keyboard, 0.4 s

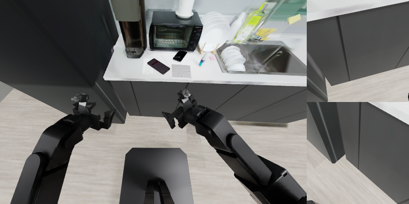R 83 380 192, -53 57 63, 77 0 64, 99. L -216 378 188, 26 53 80, 95 0 -31, 99. Base. Camera 510, 0 87 50, 100 0 0

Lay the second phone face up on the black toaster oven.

B 19 -5 0.3
